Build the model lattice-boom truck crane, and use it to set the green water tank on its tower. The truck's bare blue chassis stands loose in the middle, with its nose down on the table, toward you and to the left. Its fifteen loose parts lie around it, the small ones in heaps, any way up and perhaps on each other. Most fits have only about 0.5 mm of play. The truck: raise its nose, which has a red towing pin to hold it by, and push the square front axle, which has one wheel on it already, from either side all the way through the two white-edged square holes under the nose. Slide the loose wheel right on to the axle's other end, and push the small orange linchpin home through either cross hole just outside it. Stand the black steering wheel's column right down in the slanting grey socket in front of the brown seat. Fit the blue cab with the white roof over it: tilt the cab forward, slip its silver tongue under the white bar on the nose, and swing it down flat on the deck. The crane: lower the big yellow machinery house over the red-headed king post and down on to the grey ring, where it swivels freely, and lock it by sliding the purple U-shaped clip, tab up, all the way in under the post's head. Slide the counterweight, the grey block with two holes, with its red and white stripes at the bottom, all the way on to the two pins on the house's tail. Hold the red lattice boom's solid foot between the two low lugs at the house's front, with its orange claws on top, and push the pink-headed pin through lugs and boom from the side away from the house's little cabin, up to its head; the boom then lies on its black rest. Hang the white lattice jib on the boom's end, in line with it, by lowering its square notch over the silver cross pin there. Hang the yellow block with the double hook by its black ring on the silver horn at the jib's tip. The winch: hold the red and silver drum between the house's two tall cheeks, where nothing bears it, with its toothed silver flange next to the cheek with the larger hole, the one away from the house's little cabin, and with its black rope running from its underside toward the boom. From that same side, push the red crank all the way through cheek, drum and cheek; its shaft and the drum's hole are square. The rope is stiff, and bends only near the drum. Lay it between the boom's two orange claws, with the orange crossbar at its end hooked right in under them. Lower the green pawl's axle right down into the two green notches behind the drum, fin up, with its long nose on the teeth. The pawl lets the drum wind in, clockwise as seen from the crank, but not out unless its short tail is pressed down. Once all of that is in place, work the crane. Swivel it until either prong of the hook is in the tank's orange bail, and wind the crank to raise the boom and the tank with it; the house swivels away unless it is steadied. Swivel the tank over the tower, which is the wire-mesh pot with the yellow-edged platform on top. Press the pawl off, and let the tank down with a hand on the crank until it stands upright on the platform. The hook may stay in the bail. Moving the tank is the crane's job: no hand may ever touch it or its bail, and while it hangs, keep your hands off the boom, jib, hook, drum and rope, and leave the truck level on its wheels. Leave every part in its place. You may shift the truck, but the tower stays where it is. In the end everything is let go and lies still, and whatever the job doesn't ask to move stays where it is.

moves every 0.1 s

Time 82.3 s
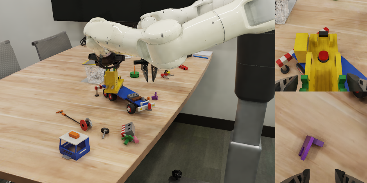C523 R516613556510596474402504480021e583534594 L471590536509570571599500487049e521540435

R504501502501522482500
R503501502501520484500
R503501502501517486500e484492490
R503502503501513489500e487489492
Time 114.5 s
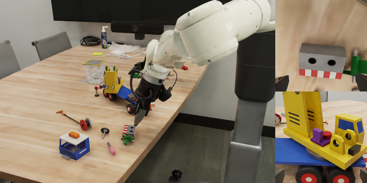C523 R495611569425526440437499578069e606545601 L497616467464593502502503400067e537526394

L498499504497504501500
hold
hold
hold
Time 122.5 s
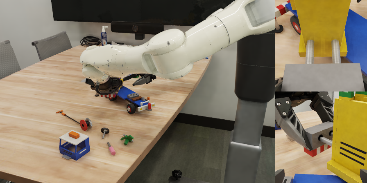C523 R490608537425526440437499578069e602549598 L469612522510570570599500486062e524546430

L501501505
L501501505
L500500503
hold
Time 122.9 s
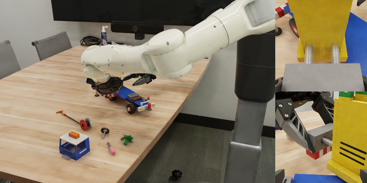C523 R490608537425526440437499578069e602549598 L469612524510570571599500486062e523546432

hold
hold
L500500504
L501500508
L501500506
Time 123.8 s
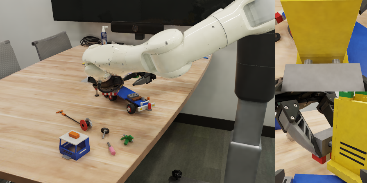C523 R490608537425526440437499578069e602549598 L470612528510570570599500486062e523547434

L501500506
L501500506501499501490
L501500504
L501500501
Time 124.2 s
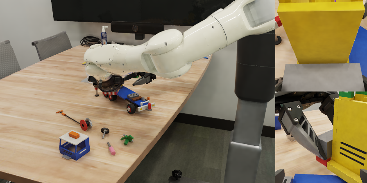C523 R490608537425526440437499578069e602549598 L470612530508570571599501487062e523547435

hold
hold
R498500500500503497460
R497499500501507495460 L500500500
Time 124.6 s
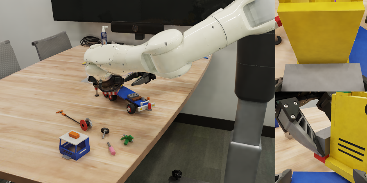C523 R490608537423529443440501580046e602549598 L470612530508570571599501487062e523547435

R494493498502515491461 L500500500500500500514
R492492497503521487480 L500500500500500500508
R491487493503522486492
R490488493503523485500
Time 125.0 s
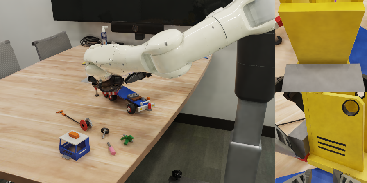C523 R487608539417546468466505594017e602548598 L470612530508570571599502487070e523547435

R489487491503523486500 L499491490
R489488492503523486500e470519475 L498481480
R488488492503521486500e467520469 L496479471501499501500
R488490493502520487500 L498482468501498501500
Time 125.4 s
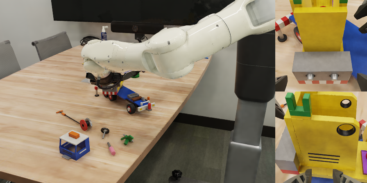C523 R483604537426567503505501600017e589554588 L469606521508569572599502488070e525545425

R484494497501513492500 L504497454502495500500
R481496498500506497500 L508508444504493500500
R484499502501508499500 L511517437504492500500
R486498499500510500500 L511515438504491500500
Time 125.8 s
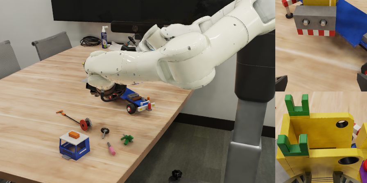C523 R476603537431571514519499598017e580556579 L472608499500565576600503498070e534544406

R488499496499511500500 L511515438504491500461
R489499499499513500500 L511515438504492500461
R489500498499514500500 L511516438503491499474e530490467
R489500499500514500500 L510516437503491499493e528489472
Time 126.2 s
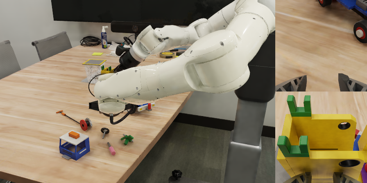C523 R473603537434571525535500594017e575558571 L476613477491560579600502509031e545540392

R490500499500514500500 L510515437504491500500
R490499500500514500500 L509516436503491500500
R492499500500510500500 L510516437503491500500
R494499500500507501500 L510517438503491499500
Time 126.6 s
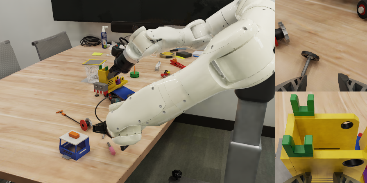C523 R469603537440571537552500585017e569557561 L480618450479553582597502523031e554534384

R495499501500506501500 L509516445502492499500
R496499500500504500500 L508514452501494499500
R497499500 L507511463501495499500
R498499500500502500500 L505510469501496500500
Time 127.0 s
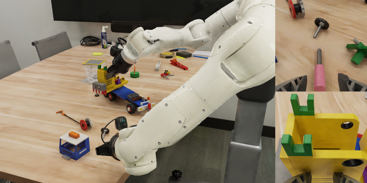C523 R468603538442571540556499583017e568557559 L482622434473550582595500531031e556533382

R507488494 L504506480
R516477487 L503505487500498499500
R511484488 L502502494
R503496496 L502502497
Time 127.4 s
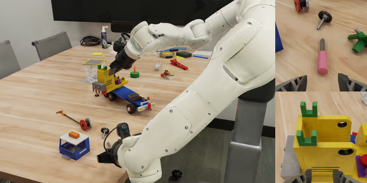C523 R472597535442570541557499582017e568557559 L484624428471549582594500534031e556533382

L501501498
hold
hold
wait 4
R504499504501497498540
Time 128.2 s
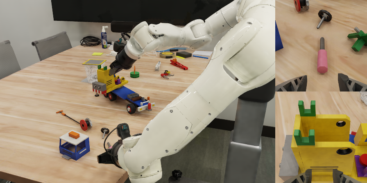C523 R472597535442571541557499582024e568557560 L484624428471550582594500534031e557533382

R508497509503494496540
R517492521508488492540
R524488529511482488540
R527486535513480487528
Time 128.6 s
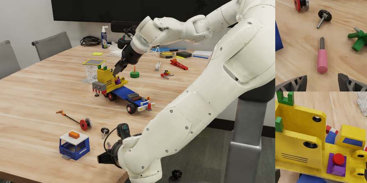C523 R481595544445575538537481591083e572552573 L484624428471550582594500534031e557533382

R528484537514478487512
R529485535514478486500
R529485535513478486500e521463540
R529485535512478487500e524458539
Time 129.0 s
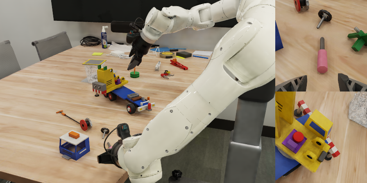C523 R493589558449579535499459591089e580538590 L484624428471550582594500534031e557533382

R529484538513478487500
R530486536512477487500
R530486536512477487500e525400521
R532482545514476487500e529399509
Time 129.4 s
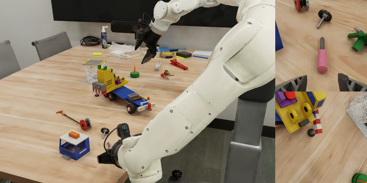C523 R503585569453583530466451580089e588515600 L484624428471550582594500534031e557533382

R534482547514475486500e536418501
R537482549514474485500e542435499
R540483550515472484500e545442495
R543483552515470483500e547446490
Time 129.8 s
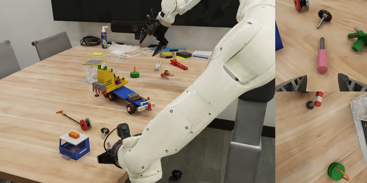C523 R514579584456585528432448552089e603489600 L484624428471550582594500534031e557533382

R545482553515469483500e549452488
R545482553514470484500e548462488
R540483549512474486500
R535485542510476488500
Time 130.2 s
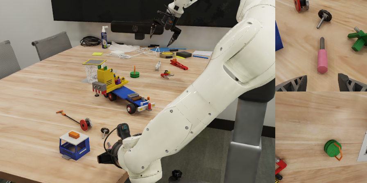C523 R530573602463590524408460506089e620475596 L484624428471550582594500534031e557533382

R532485541509476489500
R532485541509476489500
R532485542509476490500e530498495
R532486541508476490500e529501496
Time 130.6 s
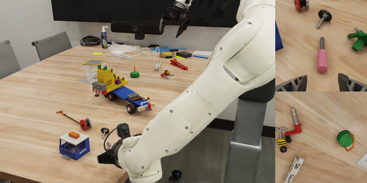C523 R541568615468592522408475470089e631472593 L484624428471550582594500534031e557533382

R532486540507476490500
R531485540506475491500
R531486540506475491500
R531486539506476491500
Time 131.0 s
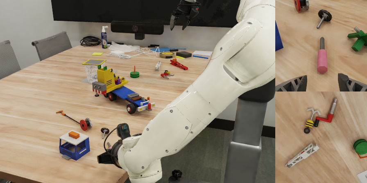C523 R556562632474595519428494431089e641474592 L484624428471550582594500534031e557533382

R530487537505476492500
R525488533504479493500
R521489529503482494500e499494496
R518491523503485495500e493484492
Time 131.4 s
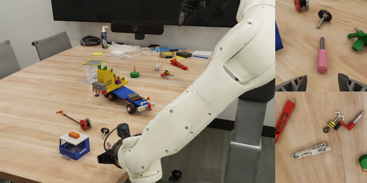C523 R563558643477596516450502413089e645478594 L484624428471550582594500534031e557533382

R520494521504488494500
R514497514502493496500
R507497508501496498500e489485492
R504499505e489485492
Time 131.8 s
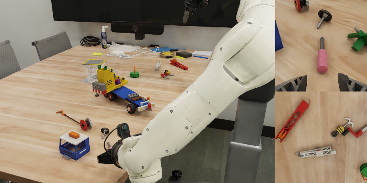C523 R568556648479596516463508407089e643474591 L484624428471550582594500534031e557533382

R506500504
R503501502
R502500502
R502500502
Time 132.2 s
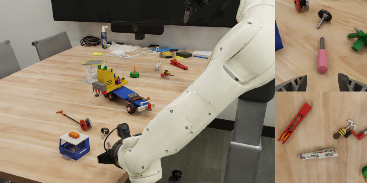C523 R569557649480597516463508407089e642472591 L484624428471550582594500534031e556533382

hold
hold
L497506510497500499500
L494510518495500499500
L493508523496500499500
